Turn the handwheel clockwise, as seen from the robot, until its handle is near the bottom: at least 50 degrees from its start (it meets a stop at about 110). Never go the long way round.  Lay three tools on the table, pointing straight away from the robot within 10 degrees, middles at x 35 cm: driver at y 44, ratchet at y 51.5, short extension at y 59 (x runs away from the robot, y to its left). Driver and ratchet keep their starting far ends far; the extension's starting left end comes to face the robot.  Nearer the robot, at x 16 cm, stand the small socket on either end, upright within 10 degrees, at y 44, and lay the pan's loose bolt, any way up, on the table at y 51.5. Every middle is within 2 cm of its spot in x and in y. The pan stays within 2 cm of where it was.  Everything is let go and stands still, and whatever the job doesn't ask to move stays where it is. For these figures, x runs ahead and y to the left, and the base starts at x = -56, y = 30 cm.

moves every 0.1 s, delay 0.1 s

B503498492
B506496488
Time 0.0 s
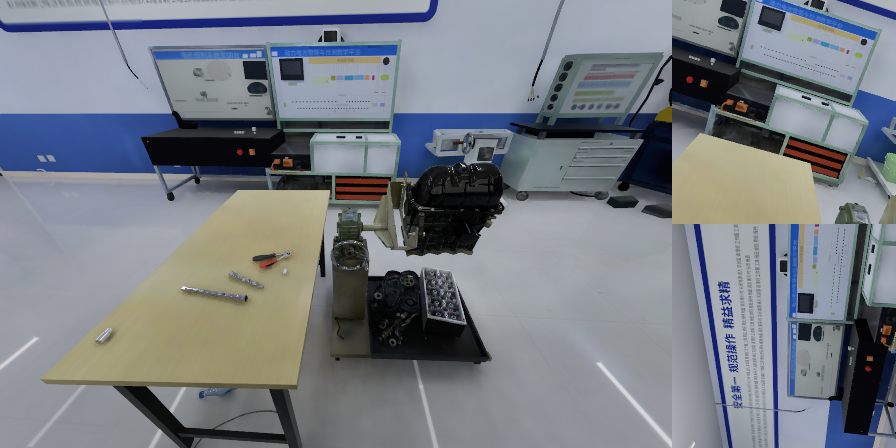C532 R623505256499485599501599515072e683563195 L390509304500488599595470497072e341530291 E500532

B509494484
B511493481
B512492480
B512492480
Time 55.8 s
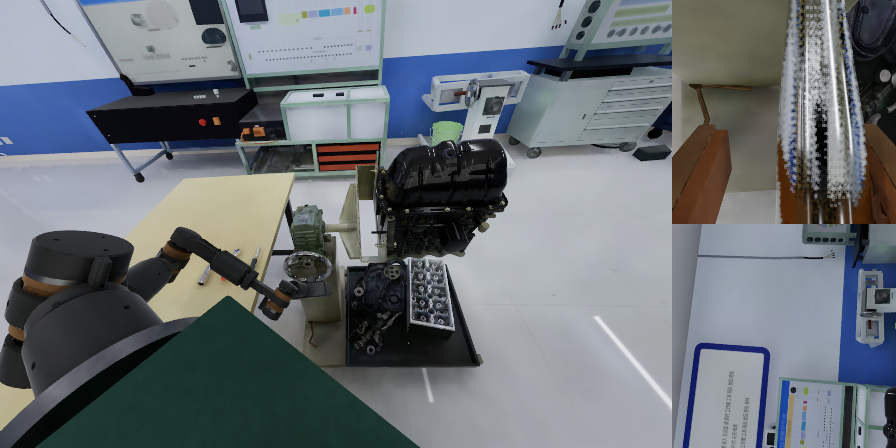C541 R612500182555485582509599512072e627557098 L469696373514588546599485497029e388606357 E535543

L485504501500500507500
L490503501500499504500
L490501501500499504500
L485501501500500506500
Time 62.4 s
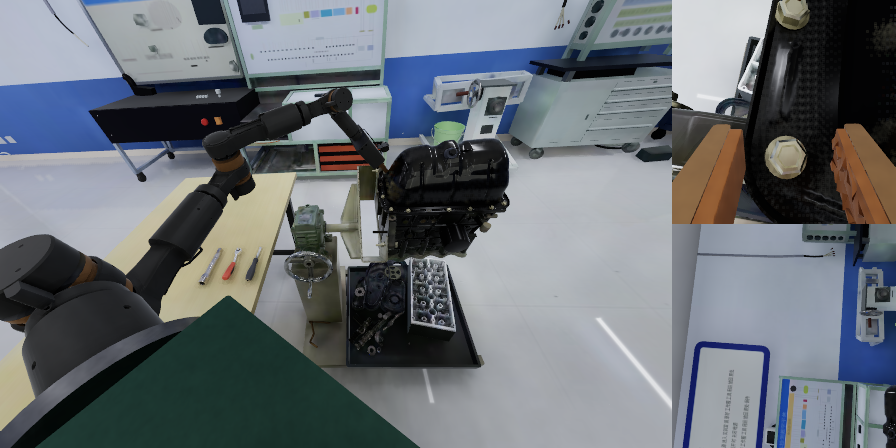C541 R612500182555485582509599512072e627558098 L536598430561579510516500401022e433552376 E535543

L501503500
L501502500
hold
hold
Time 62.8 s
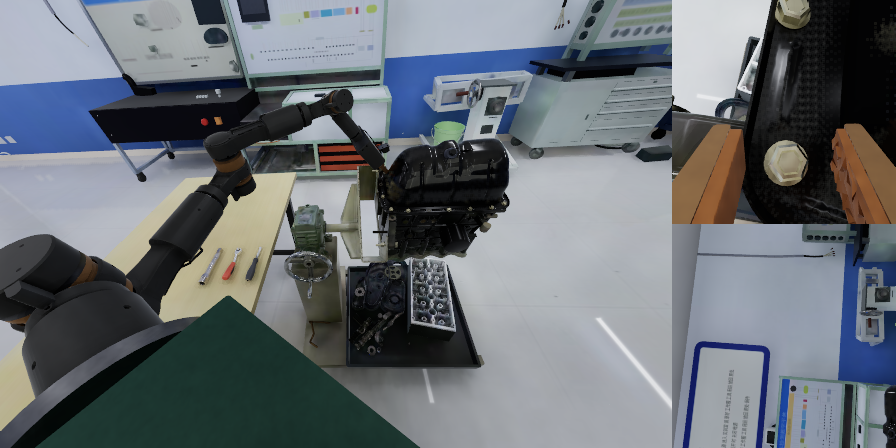C541 R612500182555485582509599512072e627558098 L537599430561579510516500401022e433553376 E535543

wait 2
L500501500501500500495
L501502499501500500495
L500502499500500500491
L500501500500500500491
L500500501500500500494
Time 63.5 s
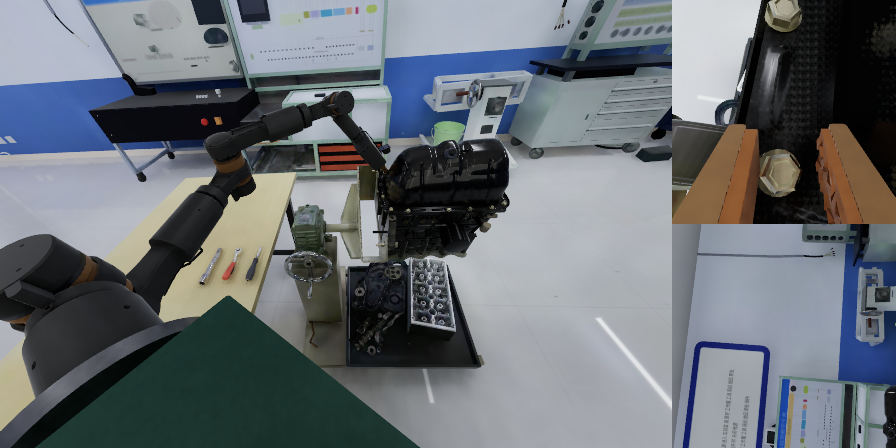C541 R612500182555485582509599512072e627558098 L538599430561579510515500401013e433553376 E535543

L500500500500500500495
L500494500500500500495
L500487500500500500495
L501480500500500500495
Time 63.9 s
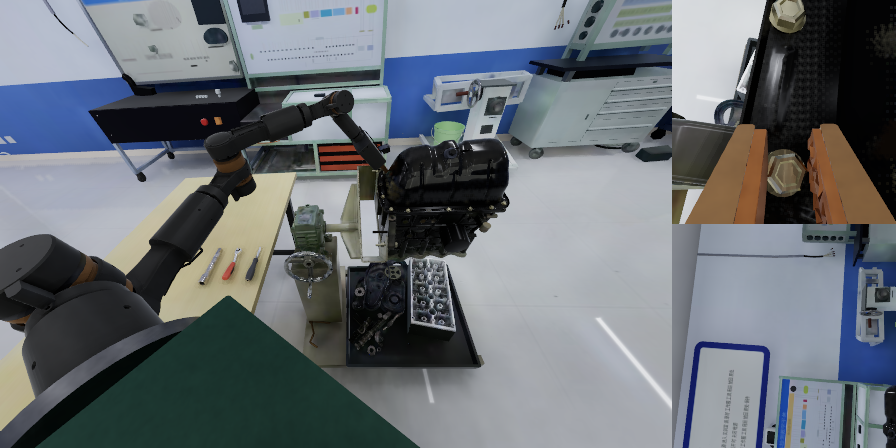C541 R612500182556485582509599512072e627558098 L537598430561579509516500401010e433552376 E535543

L501475500501500500505
L485471488500507495500
L469469477499513490500
L462469478498514489500
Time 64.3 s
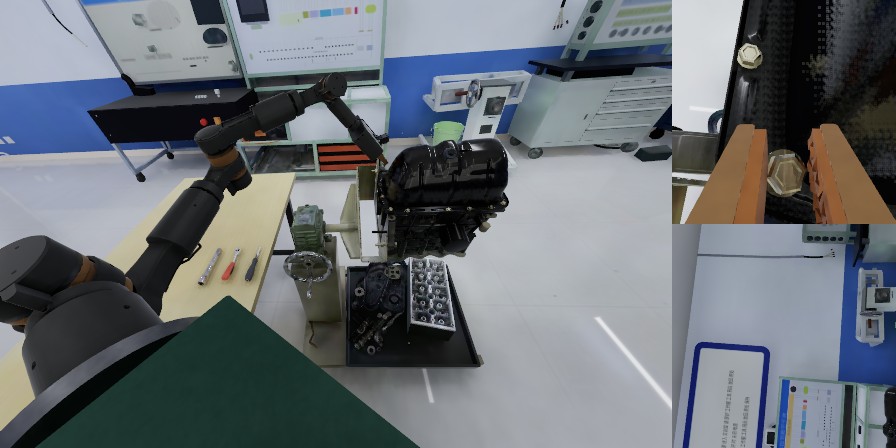C541 R612500182555485582509599512072e627558098 L533587425565576504507499400010e428549376 E535543

L462470477498514489500
L464469476499514489500
L463470476498514489500
L463470476498514489500
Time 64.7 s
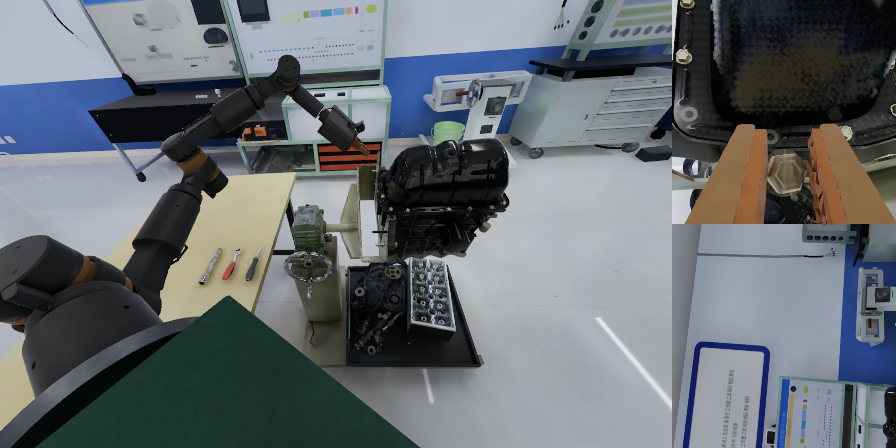C541 R612500182555485582509599512072e627558098 L517573414576564486484497401010e408552377 E535543

L464470476499514490500
L480483487499508494500
L496496499
hold
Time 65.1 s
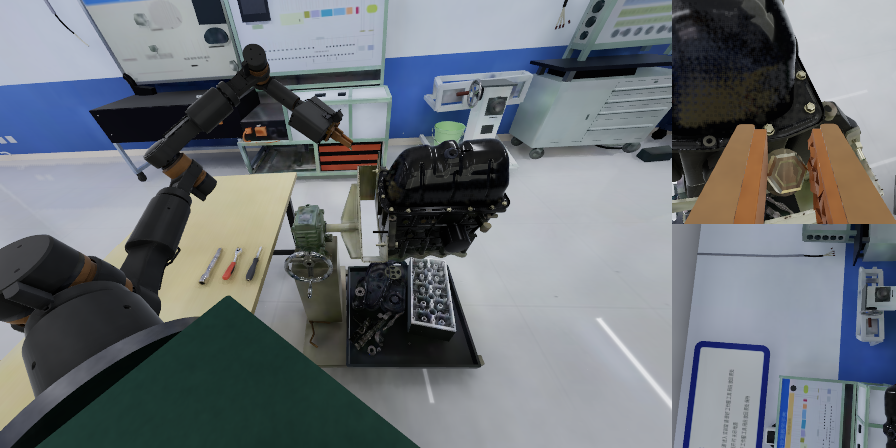C541 R612500182555485582509599512072e627558098 L506564406579555472468498405010e399555376 E535543

hold
hold
L496503502501500501500e496500499
L485512506502499502500e488501498
L471523509504500503500e477504495
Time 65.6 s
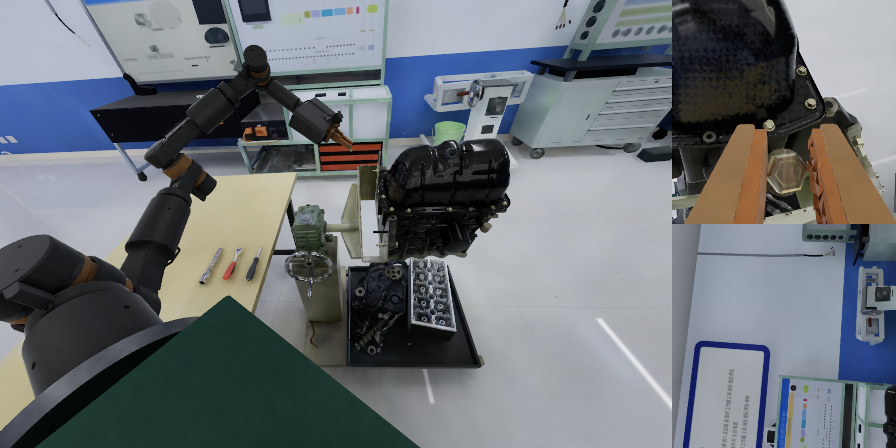C541 R612500182556485582509599512072e627558098 L505566407579556473468499405010e398555376 E535543

L456534512506500504500e467505491
L443545513506500506500e458506487
L429555510506501507500e451507482
L420561502505501507500e446508475
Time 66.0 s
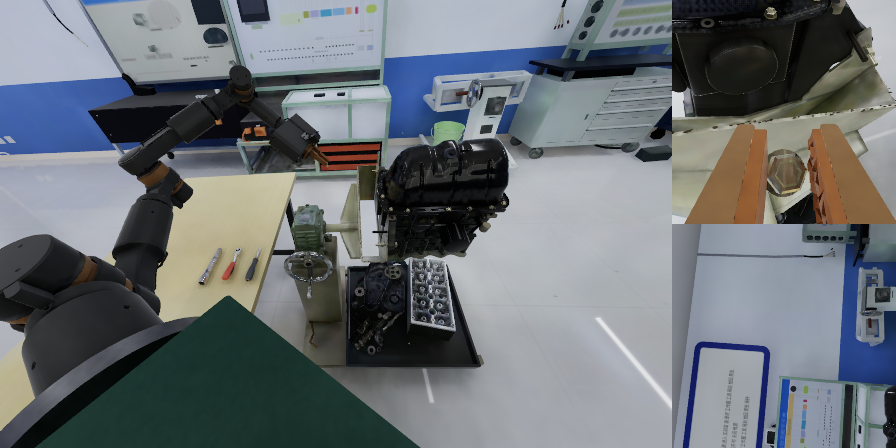C541 R612500182555485582509599512072e627558098 L484582412574563478467506406010e383557371 E535543

L412567492503502508500e443509469
L406569480501503507500e443510462
L406569466498503505500e443511455
L410567451496503503500e447511449
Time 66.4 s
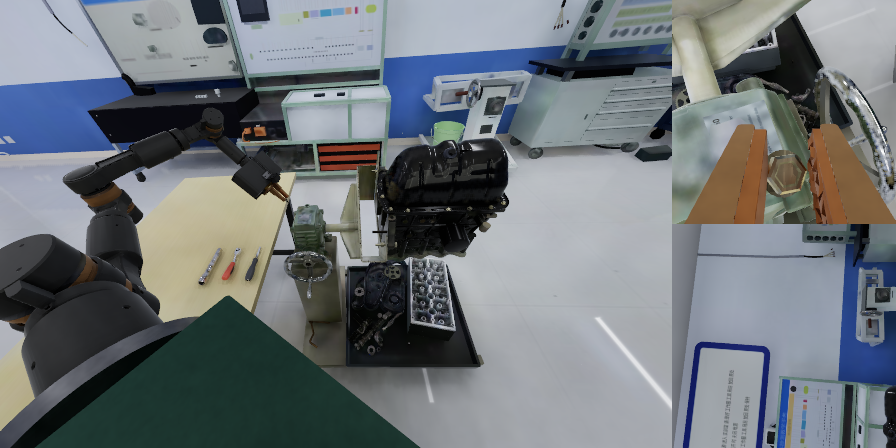C541 R612500182555485582509599512072e627558098 L446611405566572477461506408010e359561357 E535543

L417563438494503500500e450510444
L427556427493502497500e457509441
L438549418492501495500e462509439
L456534421494501491500e470511440
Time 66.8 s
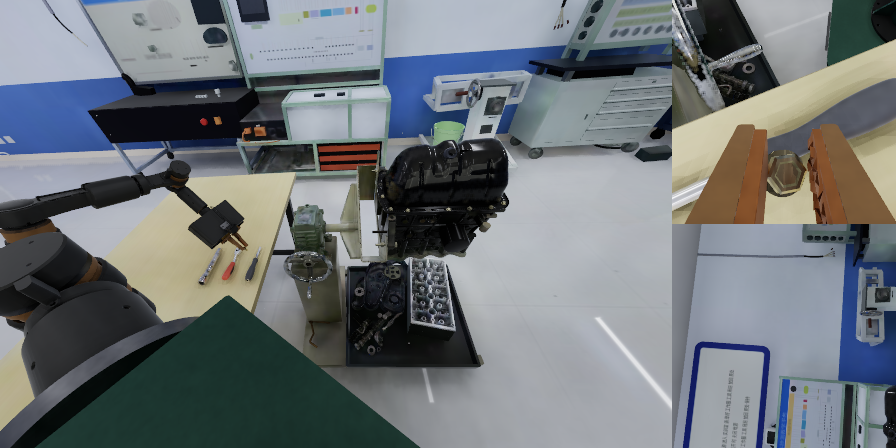C541 R612500182555485582509599512072e628558098 L412638376565568467456498410010e339565333 E535543

L469527423494500490500e477509443
L481519428495498490500e483507447
L490512437496498490500e488505452
L496506449497498491500e492505462
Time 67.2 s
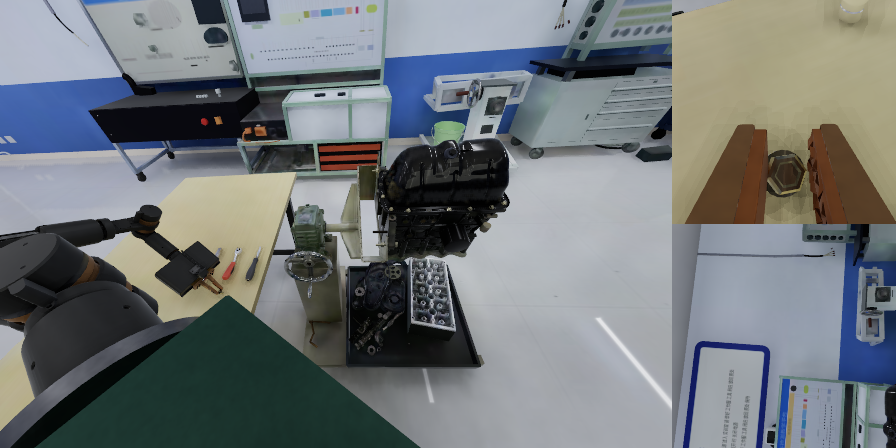C542 R612500182555485582509599512072e628558098 L401648344574555462455499411010e330569310 E535543

L499503464498498493500e496503472
L500502480499499496500e498502484
L500501493e499501495
hold
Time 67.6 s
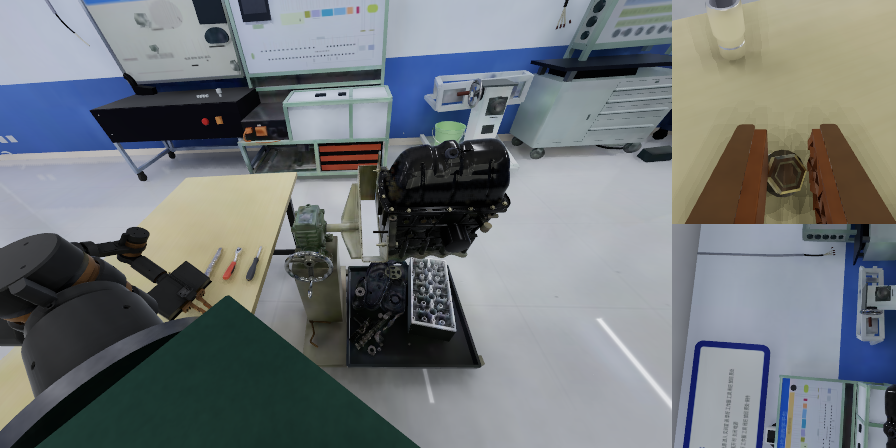C542 R612500182555485582509599512072e628558098 L401650331579547462456501410010e328570299 E535543

hold
hold
hold
L500499500500500500531
L500498500500500500531
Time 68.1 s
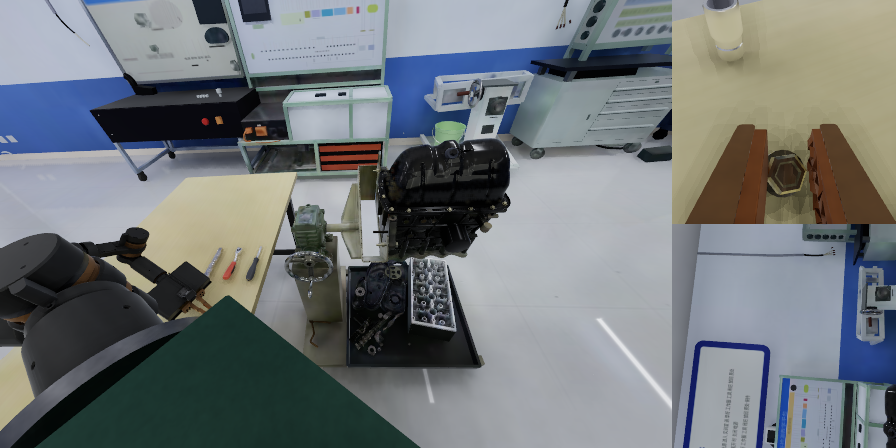C542 R612500182555485582509599512072e628558098 L401650331579547462456501410014e328570299 E535543

L496485502500500500522
L492472504500500500511
L486465508
L480460510
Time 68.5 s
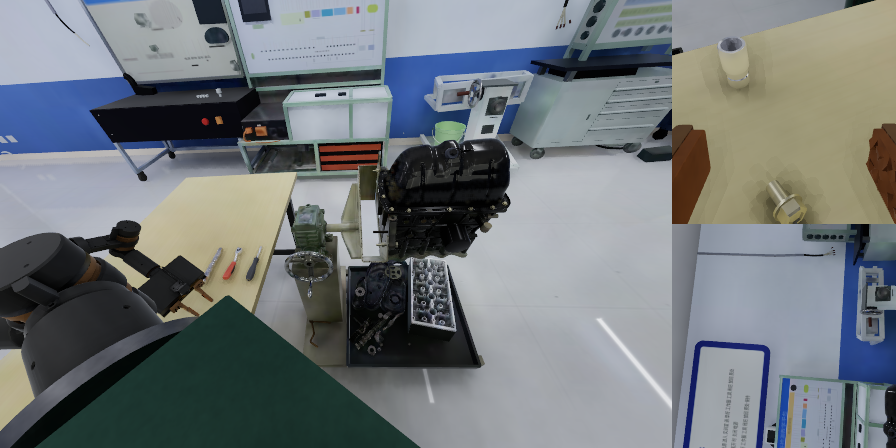C542 R612500182555485582509599512072e628558098 L398641332579547461456501410040e328568296 E535543

L488477506
L497496502
hold
hold
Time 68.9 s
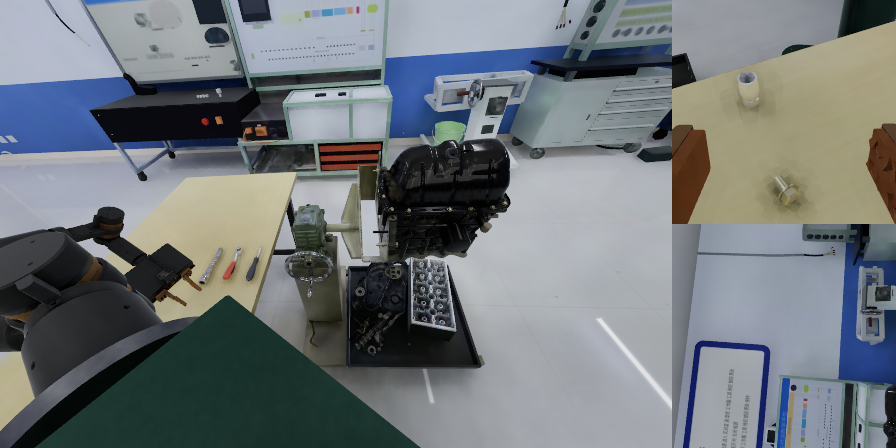C542 R612500182555485582509599512072e628558098 L394633334580547462456501410040e327566294 E535543

hold
hold
hold
hold
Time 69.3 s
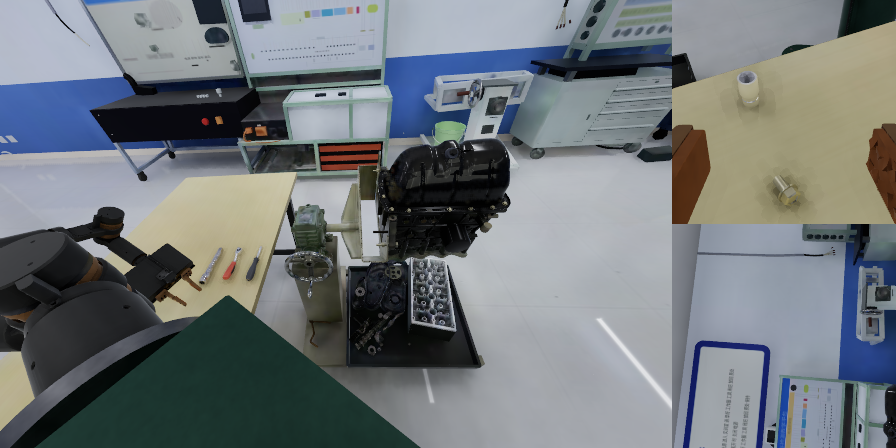C542 R612500182555485582509599512072e628558098 L394633334580547462456501410040e327566294 E535543

hold
hold
hold
hold
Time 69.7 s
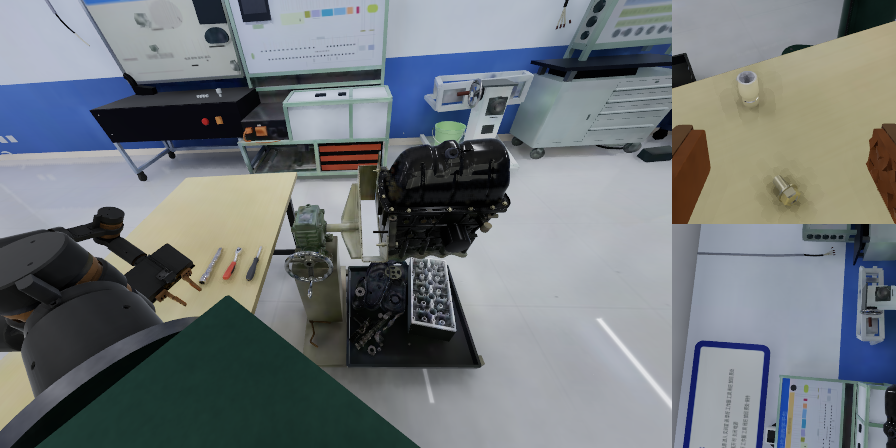C542 R612500182555485582509599512072e628558098 L394633334580547462456501410040e327566294 E535543

hold
hold
hold
hold
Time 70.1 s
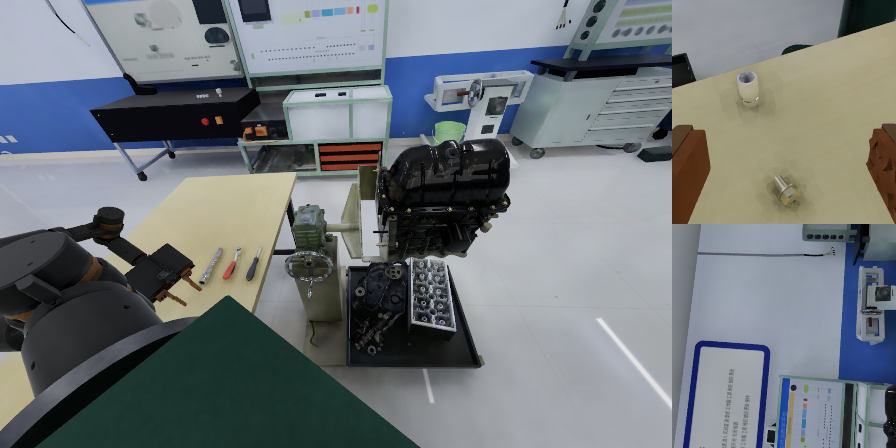C542 R612500182555485582509599512072e628558098 L394633334580547462456501410040e327566294 E535543

done
